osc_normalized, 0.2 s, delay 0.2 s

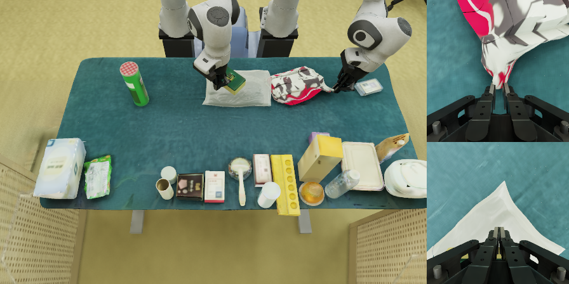R 407 -58 77, 0 -1 -100, -70 -72 1, 1. L 389 447 38, -1 -26 -96, -100 5 0, 10. Camera 1109 -68 957, -45 0 -89, 0 100 0

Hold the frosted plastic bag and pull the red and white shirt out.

[0.000, 0.000, 0.000, 0.000, 0.000, 0.000, 1.00, -0.007, 0.015, 0.000, 0.000, 0.000, 0.000, 1.00]
